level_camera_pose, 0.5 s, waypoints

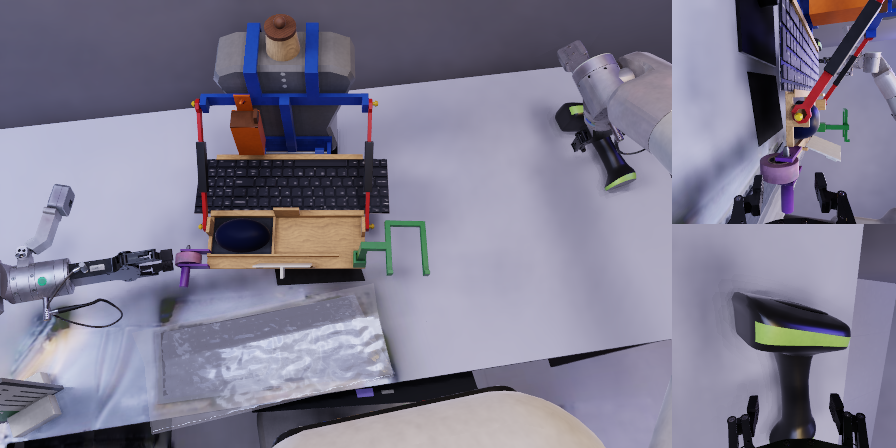R 526 775 513, 49 84 22, 83 -53 18, 69. L -288 734 243, 92 30 27, 31 -95 -1, 51. Camera 848, 0 92 39, 100 0 0
R631694378549584522583447518069 L428683311592530527531405499051

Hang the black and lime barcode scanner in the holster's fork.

R637702380549584522583447518070
